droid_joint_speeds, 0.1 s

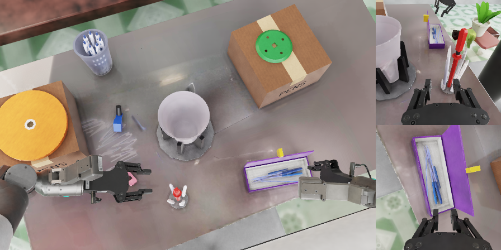R joints -44 63 -24 -110 -9 15 -1, 177 -279 83, 47 24 -85, 86 -32 39, 21. L joints -40 32 100 -39 -62 -49 -71, 278 96 120, -25 -92 -30, -97 24 7, 37. Camera 117 51 1045, 27 -9 -96, -32 -95 0

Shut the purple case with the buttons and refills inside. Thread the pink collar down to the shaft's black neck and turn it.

[-0.04, -0.16, 0.18, -0.24, 0.41, 0.45, 0.05, 0.70, 0.17, 0.32, 0.03, -0.47, 0.08, 0.21, 0.86, 0.47]
